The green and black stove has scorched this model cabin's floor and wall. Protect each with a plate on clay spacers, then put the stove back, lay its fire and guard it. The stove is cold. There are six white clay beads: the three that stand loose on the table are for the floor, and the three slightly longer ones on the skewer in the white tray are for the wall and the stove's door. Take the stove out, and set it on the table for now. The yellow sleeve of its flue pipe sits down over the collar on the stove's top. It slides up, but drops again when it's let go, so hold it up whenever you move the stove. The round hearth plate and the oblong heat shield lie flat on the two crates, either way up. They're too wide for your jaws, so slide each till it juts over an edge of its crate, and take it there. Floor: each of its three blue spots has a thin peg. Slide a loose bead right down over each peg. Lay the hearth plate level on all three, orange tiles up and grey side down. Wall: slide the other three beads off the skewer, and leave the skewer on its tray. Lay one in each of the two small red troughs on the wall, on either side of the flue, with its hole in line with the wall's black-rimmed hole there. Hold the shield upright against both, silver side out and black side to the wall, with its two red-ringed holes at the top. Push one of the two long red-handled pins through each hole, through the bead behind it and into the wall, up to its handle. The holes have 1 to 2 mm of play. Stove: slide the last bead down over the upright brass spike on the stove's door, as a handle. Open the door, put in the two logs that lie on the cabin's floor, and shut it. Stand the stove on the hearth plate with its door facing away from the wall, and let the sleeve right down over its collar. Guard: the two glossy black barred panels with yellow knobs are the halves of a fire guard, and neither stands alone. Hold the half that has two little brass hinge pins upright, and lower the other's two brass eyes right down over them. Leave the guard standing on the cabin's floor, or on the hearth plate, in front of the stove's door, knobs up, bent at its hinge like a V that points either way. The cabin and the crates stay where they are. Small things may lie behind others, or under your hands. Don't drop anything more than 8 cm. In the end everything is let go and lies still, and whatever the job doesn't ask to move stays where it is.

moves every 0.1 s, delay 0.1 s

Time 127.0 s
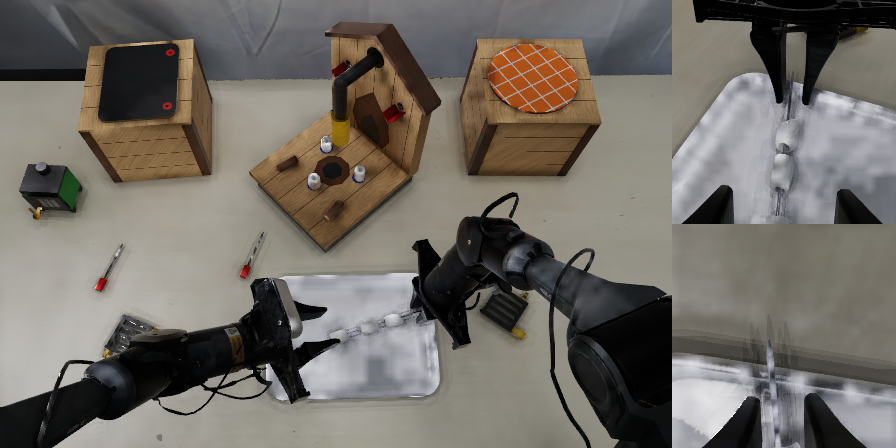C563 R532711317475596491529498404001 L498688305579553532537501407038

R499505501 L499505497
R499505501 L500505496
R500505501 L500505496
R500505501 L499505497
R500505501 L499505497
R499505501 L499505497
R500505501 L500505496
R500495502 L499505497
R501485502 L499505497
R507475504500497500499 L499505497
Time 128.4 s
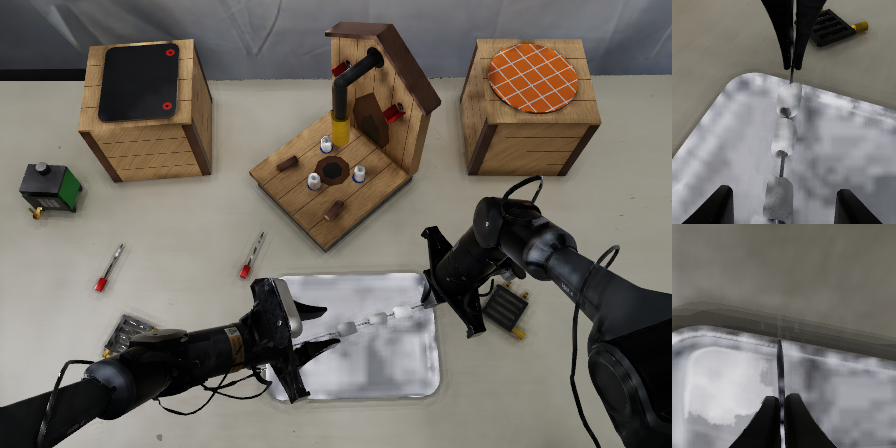C563 R536701319473596489532498405001 L498688305579553532537501407038

R506489504501496500499 L499505497
R502494503501497500499 L500505496
R501495503 L499505497
R501495504 L499505497
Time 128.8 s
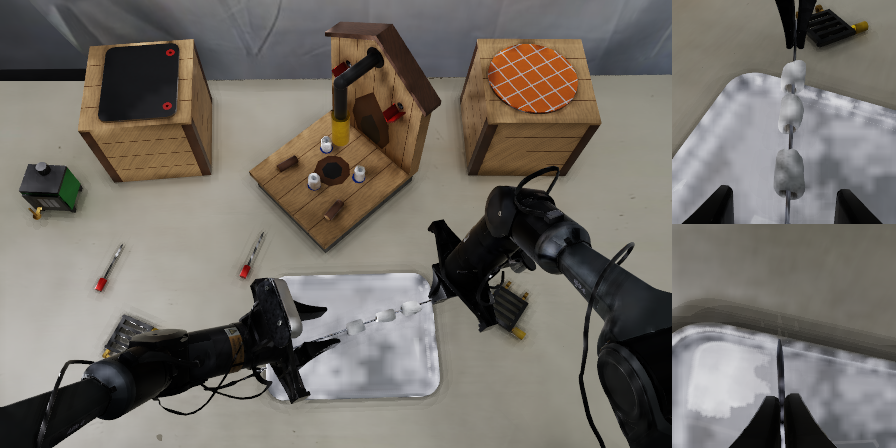C563 R537700319472595487535497406001 L498688305579553532537501407038

R501496504 L499505497
R500496504 L500505496
R500496504 L500505496
R500496504 L499505497
R500496504 L499505497
R500496504 L499505497
R501496504 L499505497
R501497502 L499505497
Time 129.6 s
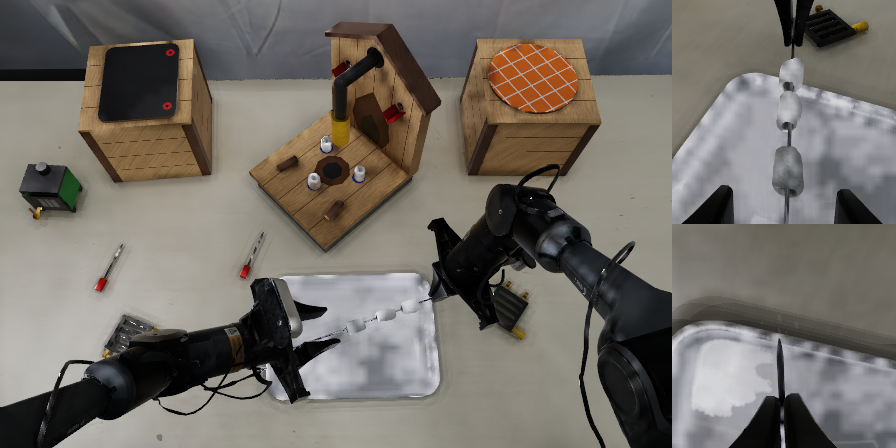C563 R537699320472595488536498407001 L498688305579553532537501407038

L500505496
L500505496
L500505496
L505510500
L511515503
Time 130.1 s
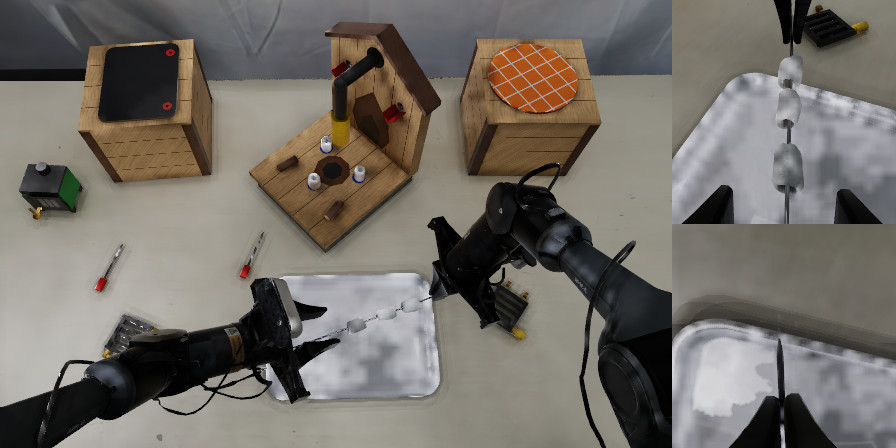C563 R537699320473595488536499407001 L498689305579553532537500407038

L518517505499501500500
L522516508500502499500
L522512508
L520510506
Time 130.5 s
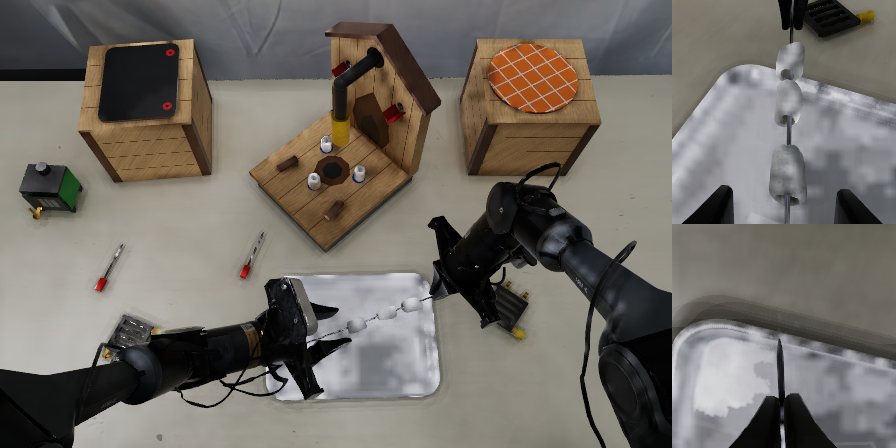C563 R538699320473595488536499407001 L503695307579554530536500407038

L515508504
L512506502
L507503501
L505502500
